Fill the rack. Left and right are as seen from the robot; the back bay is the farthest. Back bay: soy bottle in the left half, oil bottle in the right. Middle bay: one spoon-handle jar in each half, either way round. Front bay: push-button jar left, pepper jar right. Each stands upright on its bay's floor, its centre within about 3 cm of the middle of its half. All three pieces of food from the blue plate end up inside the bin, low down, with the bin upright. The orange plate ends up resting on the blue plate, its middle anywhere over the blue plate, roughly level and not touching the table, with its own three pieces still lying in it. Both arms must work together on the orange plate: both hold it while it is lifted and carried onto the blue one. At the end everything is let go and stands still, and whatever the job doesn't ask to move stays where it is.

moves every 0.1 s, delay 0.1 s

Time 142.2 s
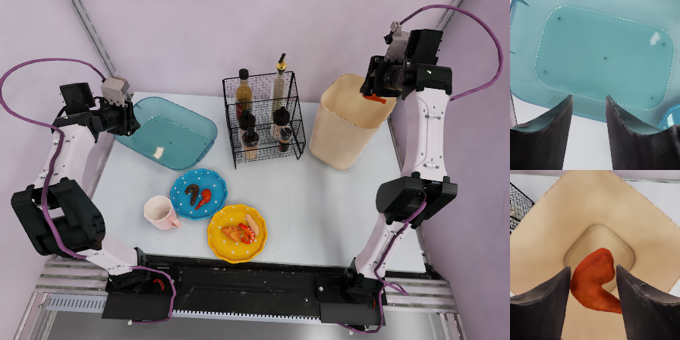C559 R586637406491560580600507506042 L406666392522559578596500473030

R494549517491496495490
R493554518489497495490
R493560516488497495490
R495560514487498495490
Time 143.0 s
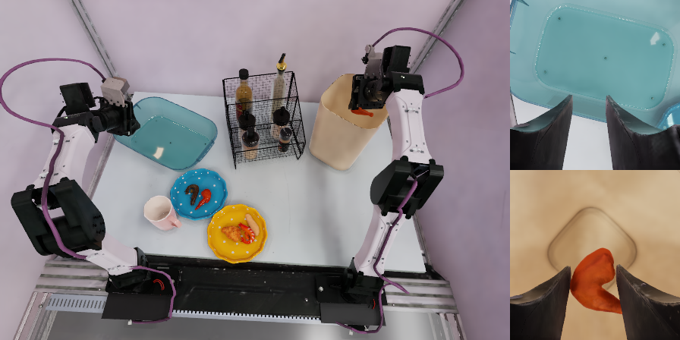C559 R585661411493573568600502508042 L406666392522559578596500473030

R495562498484502500490
R495561495484503500490
R495562491483505501490
R494563487482507502490
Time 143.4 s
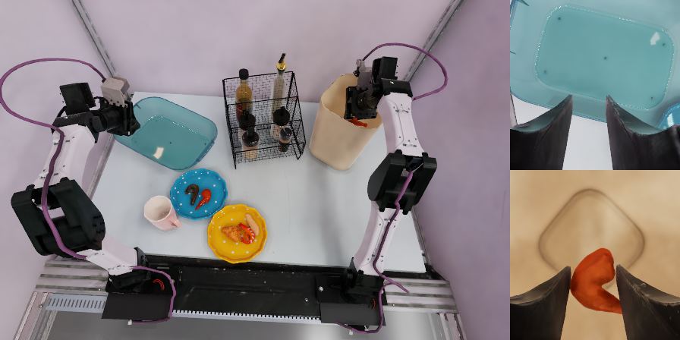C559 R585675410494580559600502507042 L406666392522559578596500473030

R494561486482508503490
R494556485483508503490
R494550485484508503490
R494543484486507503490
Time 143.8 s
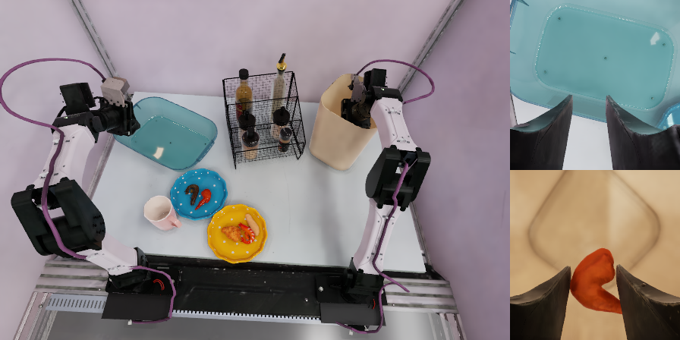C559 R585688407495587549600505501042 L406666392522559578596500473030

R494537485488507502490
R494535486488506502490
R494530489490505501490
R494527490491504501490
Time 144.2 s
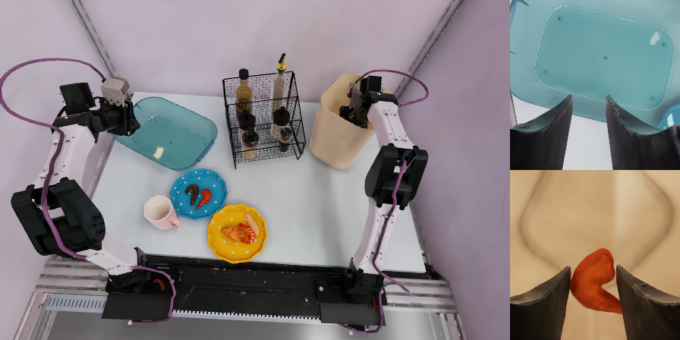C559 R584694404496590543600506496042 L406666392522559578596500473030

R494527489490504501490
R494528488490504501490
R495528488490504501490
R494528487490503501490
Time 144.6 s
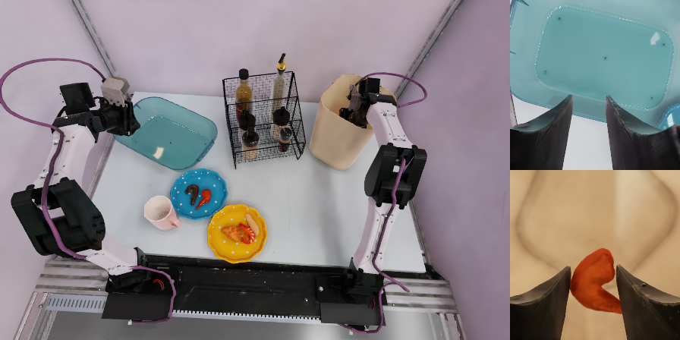C559 R584696404497591541600507493042 L406666392522559578596500473030

R494526489490503501490
R494524490491502501490
R495522491492502501490
R495519491493502501490
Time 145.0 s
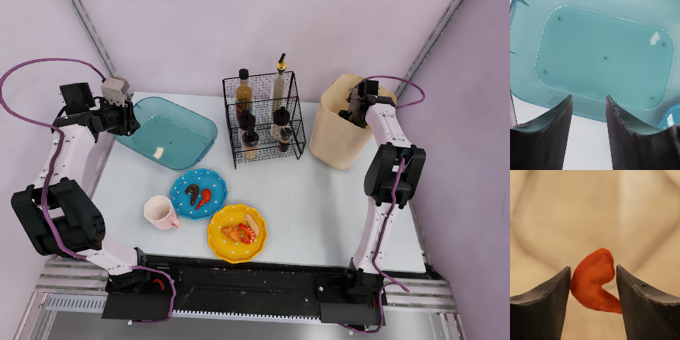C559 R584698403497592539599507492042 L406666392522559578596500473030

R495518491493502501490
R495518492493501501490
R495516492493501500490
R496513493494501500490
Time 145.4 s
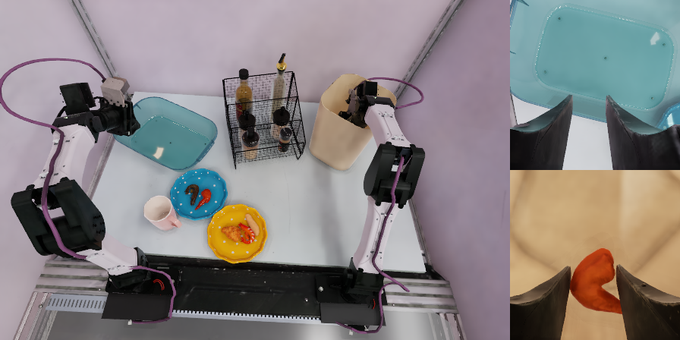C559 R584700402496593537599508491042 L406666392522559578596500473030

R497506494496500500490
R500498497
R502495500
R502495501
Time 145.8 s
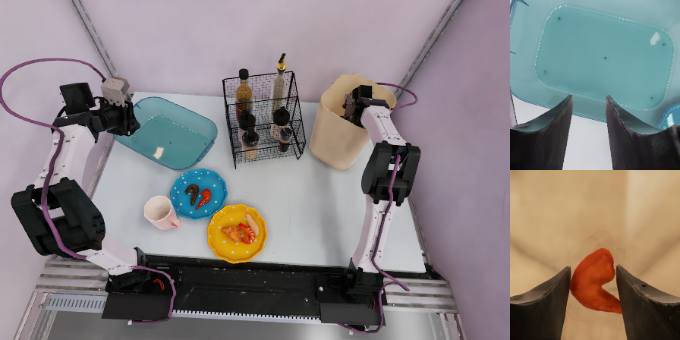C559 R582704400496595532599507490042 L406666392522559578596500473030

R502495502
R502495503
R502495503
R502495503
R502495503
R502495503
R501496502
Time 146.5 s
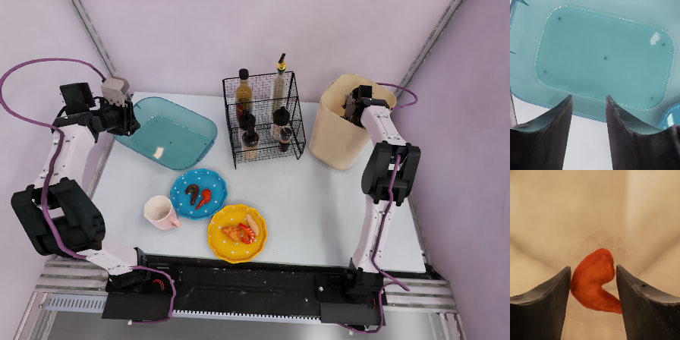C559 R582704400496595532599507490042 L406666392522559578596500473030

R501497501
R500498501
R501498501
R500498501
R500498501
R500498501
R500498501
R500498501
R500498501
R500498501
R500498501
R500498501501500500516
R500498501501500500516
R500498501501500500516
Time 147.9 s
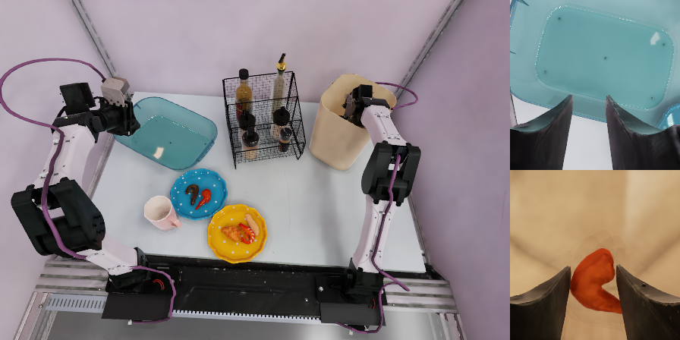C559 R582704400496595532599507490049 L406666392522559578596500473030

hold
hold
hold
hold
